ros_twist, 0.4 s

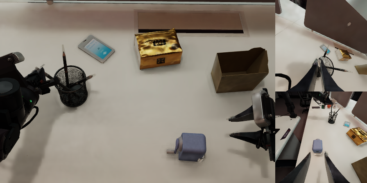R 348 -234 168, 2 88 -47, 100 -1 1, 34. L 468 254 167, 93 -7 -35, 10 -89 44, 9. Camera 27 4 866, 50 0 -87, 5 -100 3

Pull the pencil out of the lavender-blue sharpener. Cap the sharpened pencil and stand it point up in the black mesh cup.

right_twist: {linear: {x: -0.001, y: -0.002, z: -0.001}, angular: {x: 0.01, y: 0.00, z: 0.00}}
right_gripper: {position: 0.034}
left_twist: {linear: {x: -0.006, y: 0.003, z: -0.012}, angular: {x: -0.03, y: -0.04, z: 0.02}}
left_gripper: {position: 0.000}
